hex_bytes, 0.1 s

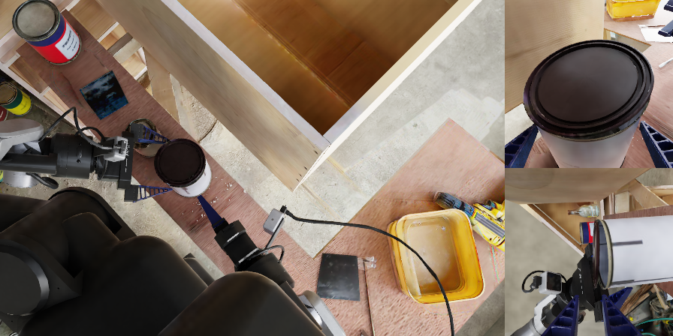R -96 817 109, -55 14 82, 7 99 -13, 23. L -179 881 194, 94 34 -2, -2 0 -100, 99. Camera 985, 0 98 21, 100 0 0

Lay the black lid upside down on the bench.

7FC8108637F67FE7F7C82800800800800800800258
